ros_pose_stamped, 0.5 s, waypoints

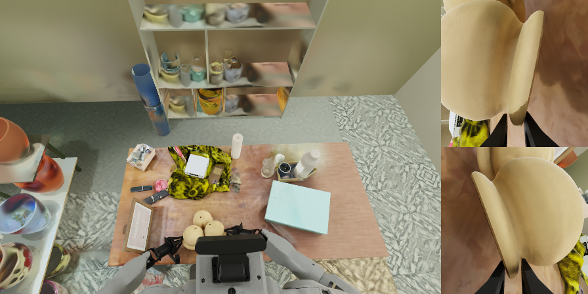R 305 -19 92, 22 91 -36, 71 10 69, 15. L 272 232 87, 50 -76 -42, -56 9 -83, 16. Camera 80 36 1452, 50 -3 -87, -4 -100 1
right_pose: {position: {x: 0.3046, y: -0.0185, z: 0.0916}, orientation: {x: -0.386, y: -0.728, z: -0.550, w: 0.137}}
right_gripper: {position: 0.0154}
left_pose: {position: {x: 0.2721, y: 0.2319, z: 0.0866}, orientation: {x: -0.406, y: 0.739, z: -0.536, w: 0.042}}
left_gripper: {position: 0.0157}

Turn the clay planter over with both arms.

right_pose: {position: {x: 0.2966, y: -0.0052, z: 0.1468}, orientation: {x: -0.489, y: -0.625, z: -0.560, w: 0.240}}
right_gripper: {position: 0.0103}
left_pose: {position: {x: 0.2684, y: 0.2113, z: 0.1427}, orientation: {x: -0.519, y: 0.625, z: -0.579, w: -0.072}}
left_gripper: {position: 0.0120}
